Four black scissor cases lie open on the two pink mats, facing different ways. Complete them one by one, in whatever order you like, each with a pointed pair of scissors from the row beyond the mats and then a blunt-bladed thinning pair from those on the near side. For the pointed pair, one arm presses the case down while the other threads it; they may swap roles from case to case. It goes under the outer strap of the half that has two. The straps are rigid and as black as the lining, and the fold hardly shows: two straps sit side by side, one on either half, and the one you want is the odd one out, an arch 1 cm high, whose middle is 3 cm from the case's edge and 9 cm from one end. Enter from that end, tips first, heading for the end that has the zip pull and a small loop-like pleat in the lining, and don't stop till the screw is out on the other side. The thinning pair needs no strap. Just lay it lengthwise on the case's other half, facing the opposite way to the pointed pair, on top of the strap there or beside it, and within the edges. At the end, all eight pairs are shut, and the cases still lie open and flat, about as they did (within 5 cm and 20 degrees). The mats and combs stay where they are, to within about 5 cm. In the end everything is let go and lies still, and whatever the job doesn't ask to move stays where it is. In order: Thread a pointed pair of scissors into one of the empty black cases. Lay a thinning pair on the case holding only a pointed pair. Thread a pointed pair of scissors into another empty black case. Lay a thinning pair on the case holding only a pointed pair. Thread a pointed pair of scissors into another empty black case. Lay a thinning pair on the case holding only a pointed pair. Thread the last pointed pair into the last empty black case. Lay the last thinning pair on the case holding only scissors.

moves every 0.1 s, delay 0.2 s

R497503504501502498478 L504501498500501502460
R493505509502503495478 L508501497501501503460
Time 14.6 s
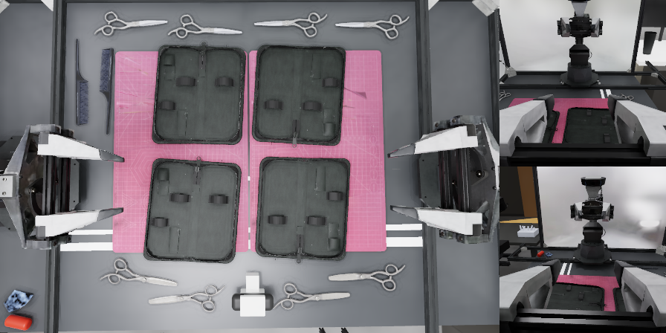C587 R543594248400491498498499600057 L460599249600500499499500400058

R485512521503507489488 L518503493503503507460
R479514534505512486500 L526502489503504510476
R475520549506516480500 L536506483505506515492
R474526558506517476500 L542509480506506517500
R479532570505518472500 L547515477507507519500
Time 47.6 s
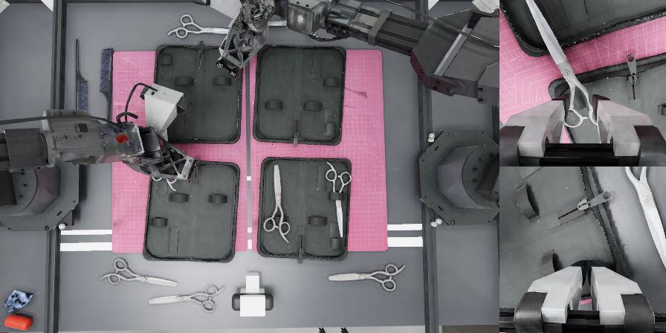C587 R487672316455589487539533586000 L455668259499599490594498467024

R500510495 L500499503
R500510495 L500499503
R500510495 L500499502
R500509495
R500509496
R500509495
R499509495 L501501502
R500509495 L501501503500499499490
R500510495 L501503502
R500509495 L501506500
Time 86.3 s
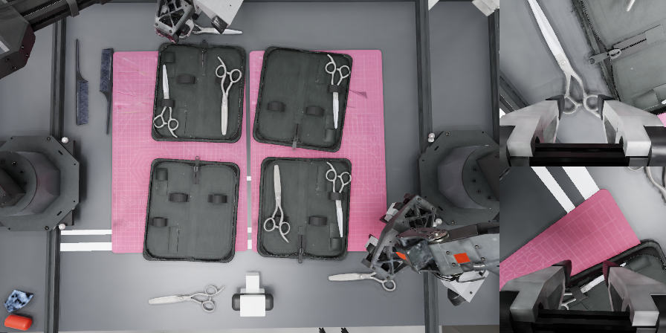C587 R567660217499600500452499412033 L468670336496600498454496411035

R509512454501477499500 L504496505
R506514464501482499500 L503496505
R502516480501490499500 L503496504
R500516491501495499500 L502496503
R499513498 L501497502
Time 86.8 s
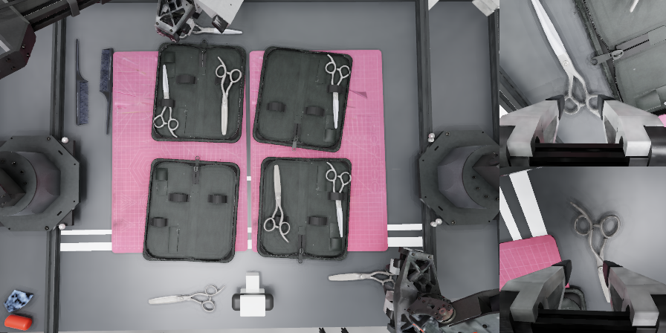C587 R571664198500600500482500402033 L469670336497600498454497411035

R499511501 L500498501
R500509502
R500507503
R501506504
R501505504
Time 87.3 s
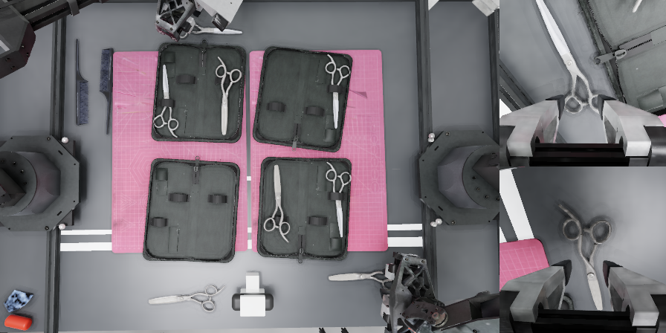C587 R570667195500600499485499401033 L469669337498600499454498411035

R501504504
R501504504
R501504503
R501503503
R501502503
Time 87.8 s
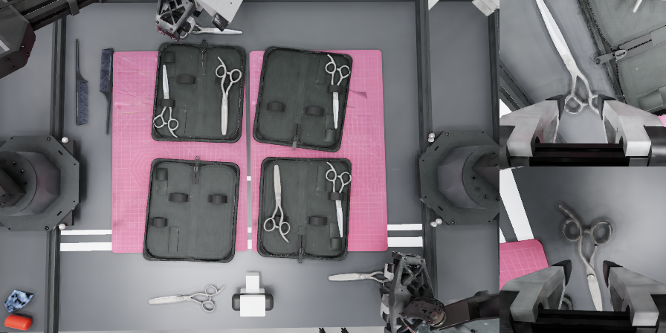C587 R571668196500600500485500401033 L469669337498600499454498411035

R501501503
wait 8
R499500499 L500501500
R498501499 L501502499
R495504498 L502505498
R494507498 L502509498
R496510498 L501513498
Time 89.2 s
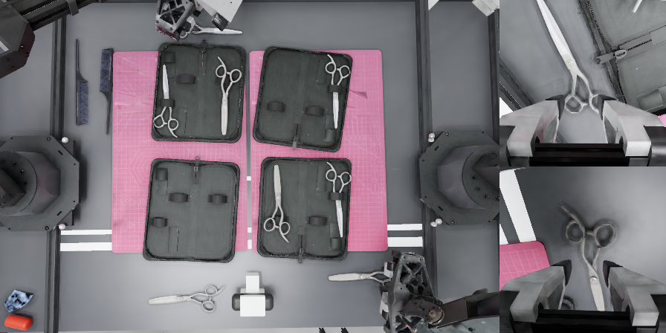C587 R571669196501600501486501401033 L469669337498600499454498411035

R497511497 L500517498
R499510498 L498518498
R503510499 L497518497
R504507499 L497515497
R504504499 L498512497
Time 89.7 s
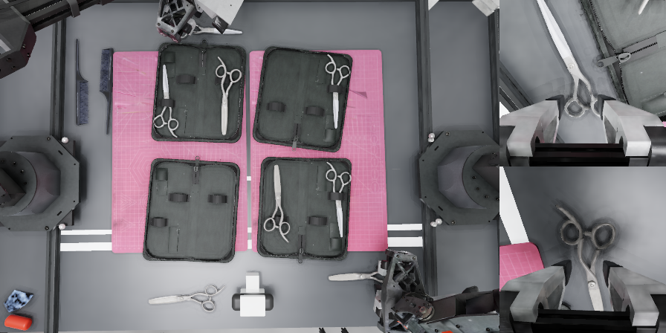C587 R569673196501600501485501401033 L470671337499600500454500411035

R503502499 L498512497
R502501499 L498510498
R502501498 L499507499
R502501498 L499504499
R502501498 L500502499
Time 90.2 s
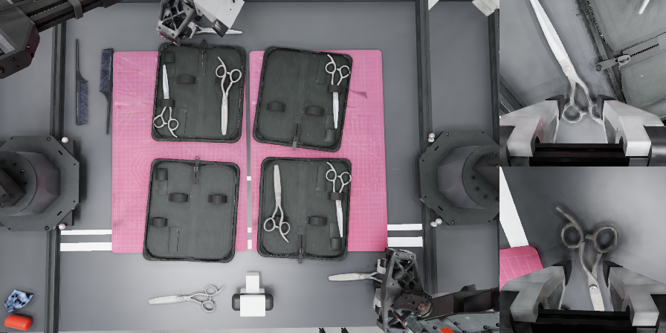C587 R570674196501600501485501401033 L469674337498600499454499411035

hold
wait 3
L500502501
L500504501
R499501500 L501503500
R500503500
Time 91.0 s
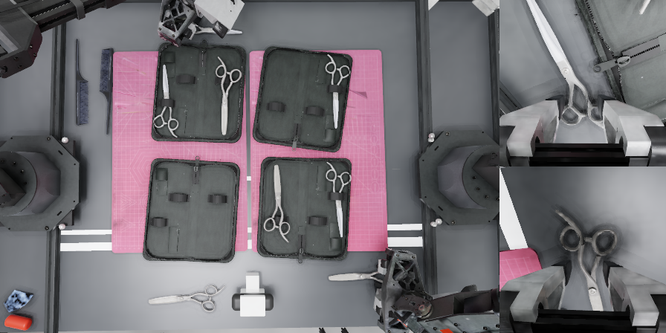C587 R570674196501600501486501401033 L469675337498600499454498411035

R500502500499500501467 L500501501500500499464
R500501500500500501467 L500501500500500499464
R501501501500500500479 L499501499500500500476
R501501501500500500479 L499501500500500500476
R501501501500500500479 L499501500500500500476
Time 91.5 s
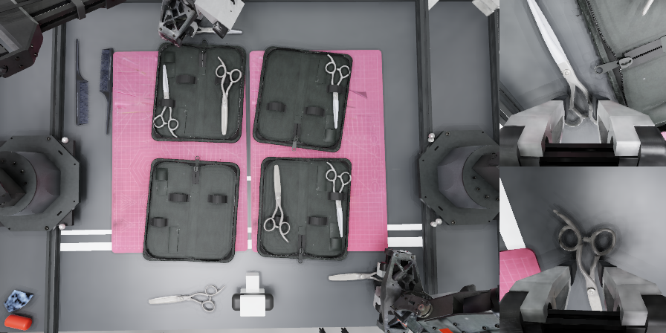C587 R570675196500600500485500401022 L469675337499600499454498411024

R497491497498499501490 L502490503501500499490
R493482494497499503490 L505479506503500498490
R492472496497501503490 L506470503503499498490
R491466500498502502490 L508462500503499497490
R486463512499507502490 L505461485502495498490
R481463523499512501490 L500464472501492499490
R476472540499520500490 L498472453500487499490
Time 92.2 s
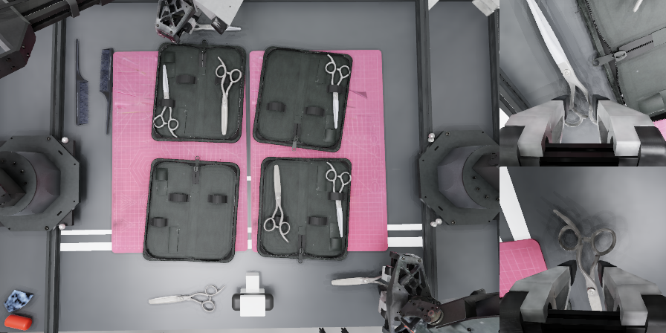C587 R569666196500600499484499401022 L469668336499600499457499410024

R474481552499526498490 L496480442500484500490
R466489560499531498490 L496487432501480499490
R460494565499534498490 L494491426501478499490
R459496569499535498490 L493495421500477500490
R458497571499536499490 L492496420500477500490
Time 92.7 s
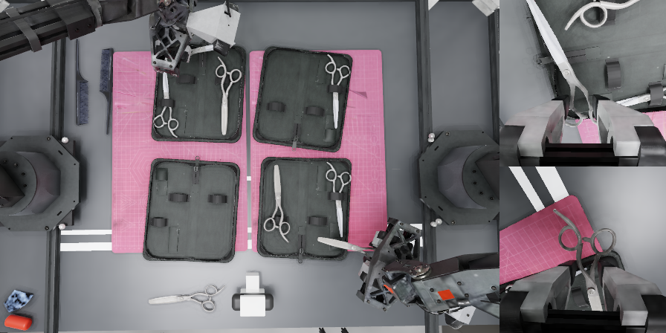C587 R559659215502600499452500412022 L466662314497600499481498402024

R458497572498536499490 L492498419499476500490
R458497572498536499490 L491498420499476500490
R459497573498536500490 L490499419499476500490
R459496573498535500490 L490499420499477500490
R459496573498535500490 L489500419499477501490
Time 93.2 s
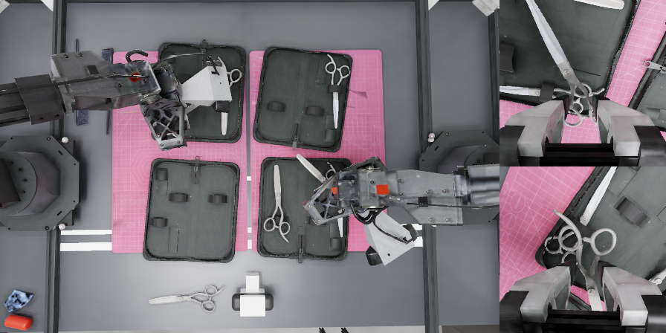C587 R542659246504600495413501450022 L462661279497600498523498403024

R460495573498536500490 L489500420499477501490
R461495571498534501490 L488500420498477501490
R462495568498532502490 L488501420498477501490
R467495560498528502490 L490501419498477501490
R471496553498525502490 L493501418498477501490
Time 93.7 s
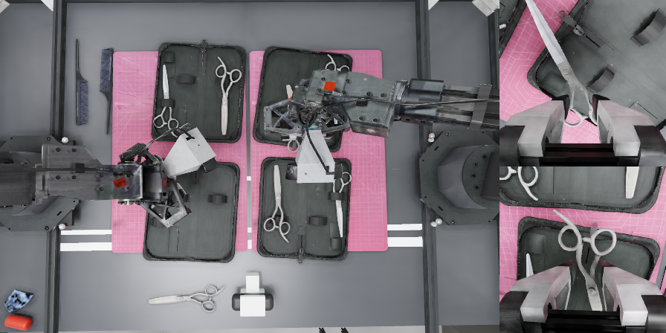C587 R525660276502600490400503503022 L458660244498600495560498420024

R478498539499518502490 L493501420499478501490
R483501528500512503490 L494501422499478500490
R492506515500506502490 L494504430499481500490
R498511506500502501490 L494507437499484500490
R499511503 L497510453499488500490
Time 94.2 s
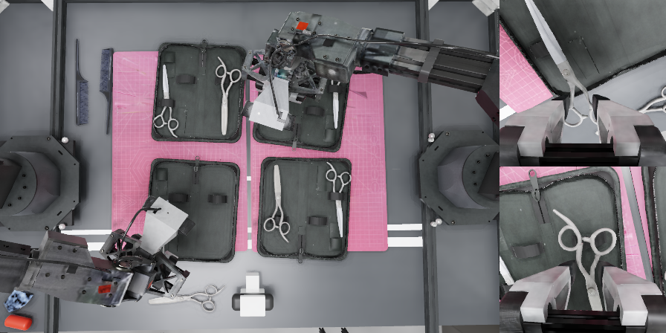C587 R516664294500599487406504533022 L453661207499600493588498453024

R500511502 L498512464500491500490
R500508502 L497515481501495500490
R500505503 L495518494501499501490
R500501503 L496514499
R500498503 L496511501
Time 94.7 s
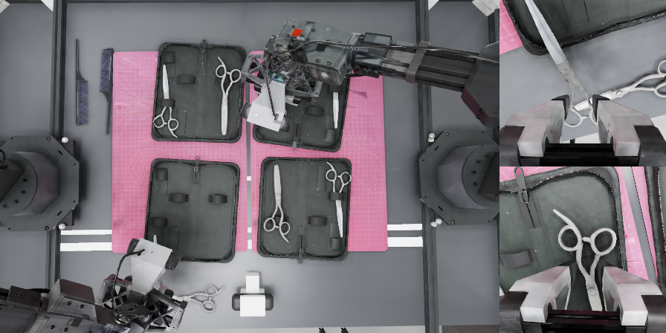C587 R516669294499599488406504533022 L451666194500600492594497466024

R500497503 L497507501
R500497503 L497506500
R499497501 L498505502
R499497499 L499505504502500502490
R498496499 L499504504
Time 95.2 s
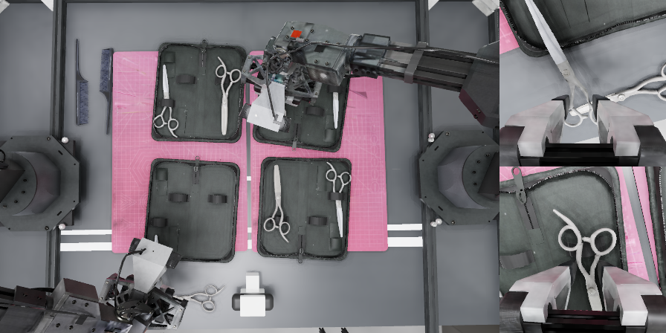C587 R516670294499599488406504533022 L451668194500600492594497466024

R499496500 L498504503
R499496501 L499503502
R499497500 L499503502
R499496500 L499503502
R499496500 L500503502
R499497500 L500502501
R499497500
R499497500
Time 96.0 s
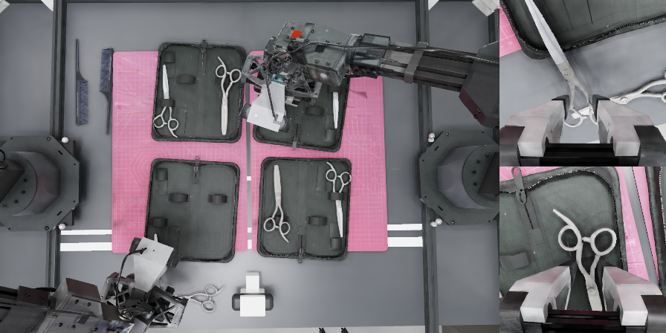C587 R516670294499599488406504533022 L451669194499600493594499466024

R500497500
R500497500
R499497500
R499497500
R499497500
R500499500500500500514
R500499500500500500512
R500499501500500500510
R500498501
R500492501
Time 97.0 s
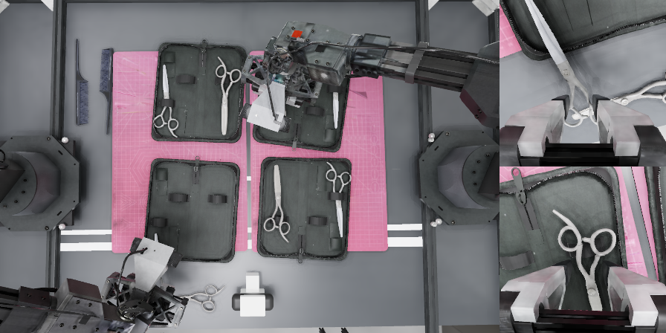C587 R516670293499599487406503534033 L451669194498600494594499466024

R500486501
R496479497500504500500
R491475494499509500500
R482477484497520499467
R475481473495529498467
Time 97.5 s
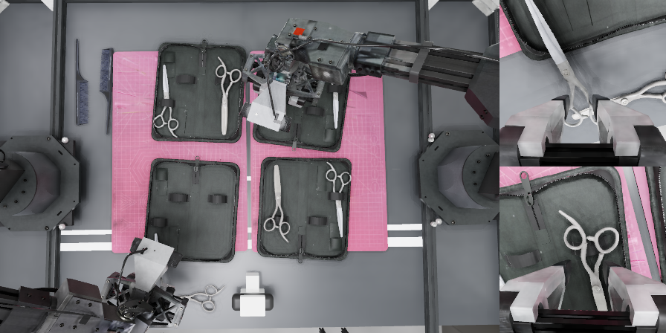C587 R517667293500599486407505537033 L451669194498600494594499466024

R466486461493538499481
R462493455491545499500
R457497450489550501500
R455500447488553503500
R456501447489552505500
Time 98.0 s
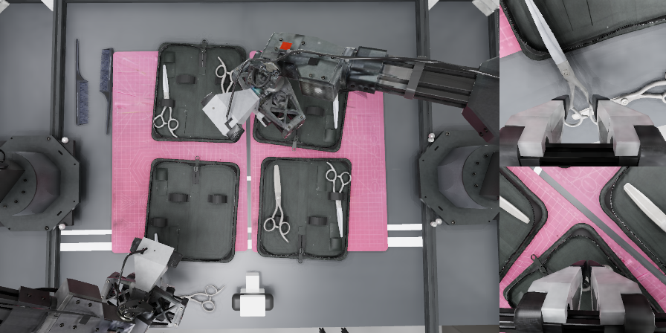C587 R504660276491597477451516586000 L451669194498600494594499466024

R459502448490551506500
R463501453492545508500
R467500459495540509500
R474502471498529508500
R480506479499520507500
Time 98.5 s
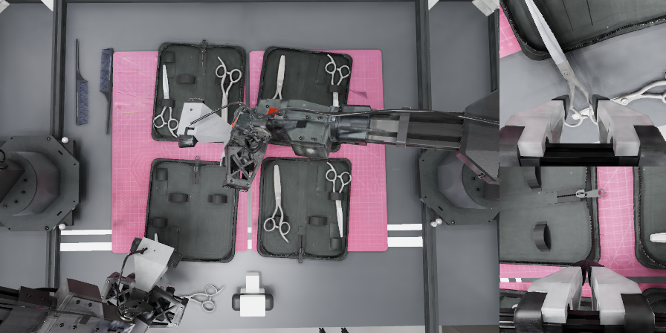C587 R488663256468592479520528594000 L451669194498600494594499466024

R489510491500510505500
R495515498501504502500
R498520501
R499521501
R499518500
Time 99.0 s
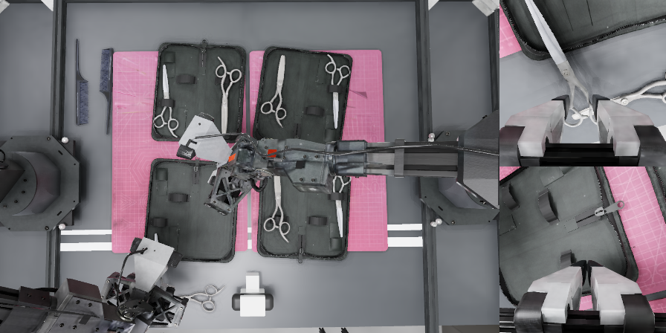C587 R482665249457589486541533585000 L451669194498600494594499466024

R500516500
R500515500
R501515500
R503515500
R504514500
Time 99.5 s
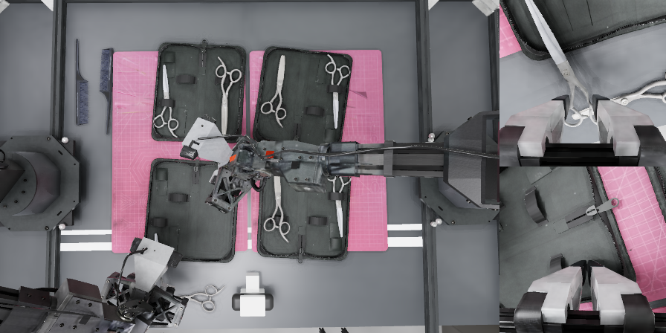C587 R482671249457589486542533585000 L451669194498600494594499466024

R503511500
R504511500
R503510500
R503511500
R502510500
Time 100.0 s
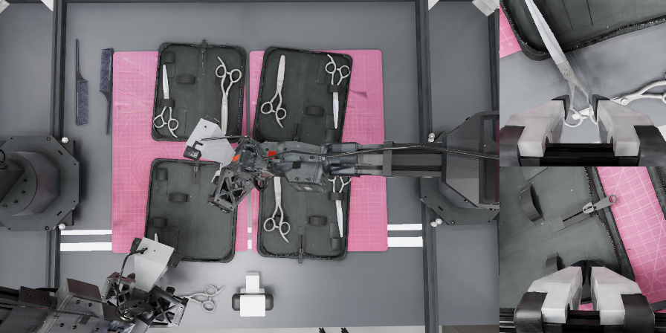C587 R483673249456589486541534585000 L451669194498600494594499466024

R502510500
R503510500
R503510500
R503510500
R503510500
R503510500 L499501500
R502509500 L500502499500501499490
R502509500 L497506501500502500490
R503510500 L493511503501502502490
R504511500 L492513502
R504511500 L493512502500501502490
R502509500 L495510504
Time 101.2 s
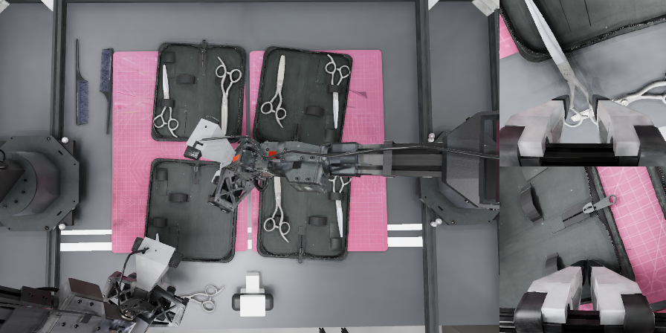C587 R483673249455589486541534585000 L451671194498600494594499465024

R503510501 L496509507
R503511500 L497504509500500500490
R503510500 L498501511
R503510500 L498500515
R503510500 L497500516
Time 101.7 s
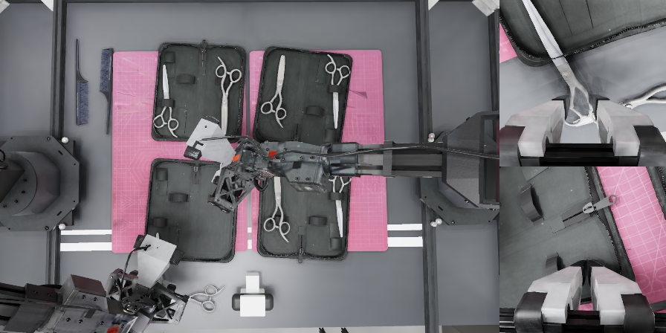C587 R483673249455589486541534585000 L450672195499600492593499464023

R503510500 L496500517
R503510500 L496500518
R503510500 L496500519
R503510500 L495500520
R503511501 L495501521
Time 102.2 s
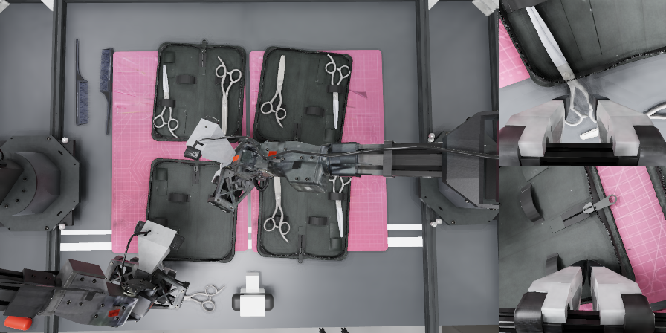C587 R483673249455589486541534585000 L450672202498600493593499464023

R503510500 L495501522
R503510500 L495503522503500500490
R503510500 L495505523505499500490
R503510500 L494505523505500501490
R503511500 L495506525504500501490
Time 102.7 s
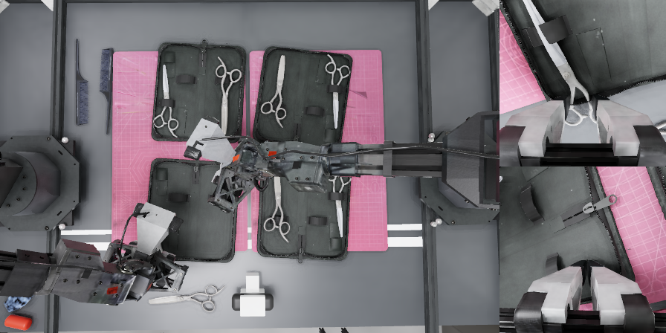C587 R483673249455588486541534585000 L450672209499600494593498464023

R503511500 L494506527503499502490
R503510500 L493506526503499502490
R503510500 L493505523502500502490
R503511500 L493504521
R503510500 L493503517
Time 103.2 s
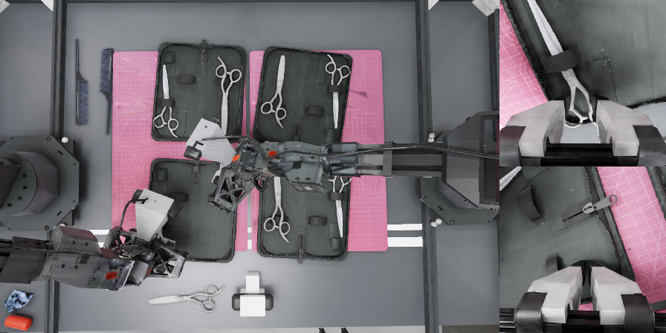C587 R483673249455588486541534585000 L450673218500600497593499464023

R503510500 L493503514
R503510500 L493504512
R503511500 L493504509
R503511500 L494504506
R503510500 L494504505
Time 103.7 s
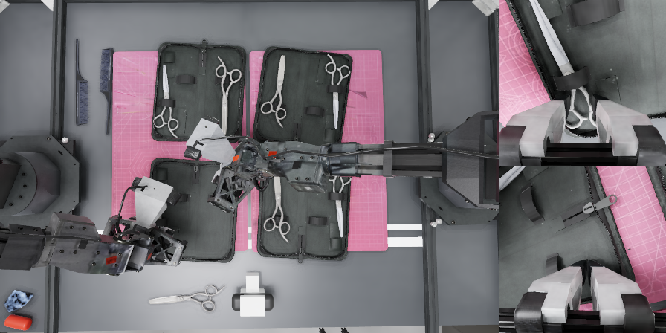C587 R483673249455588486541534585000 L450673222500600497593499465022

R503510500 L496504503
R503510500 L499504501
R503511500 L498504501
R503510500 L498504501
R503510500 L497504501
R503511500 L498504501
R503511500 L498504501
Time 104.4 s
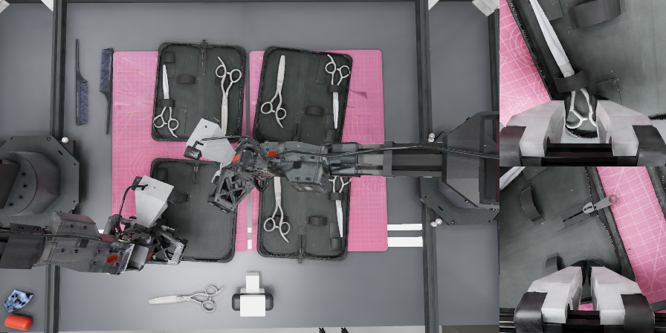C587 R483673249455588487541534585000 L450673222499600497593500464022

R504511500 L497504502
R503511500 L498504501
R504511500502498498500 L498504501
R503510500 L497503501
R503511500 L498503501
R503510500 L498503501
R504511500 L497504502
R504511500 L498503501
R503510500 L498503501
R502509501 L498503501
R503510500 L498503501
R503510500 L500500503501500500490
R503510500 L502497504500499499490
R504511500 L502497504
R503510500 L502496504
R503510500 L502497504
R503510500 L502497504
R503510499 L500500502500500500490
R503510499 L499502501501500501490
R504511500 L499502501
R503510500 L499502502
R503510499
R503510500
R503510499
R503510499
R503510500
R503510500 L499501502
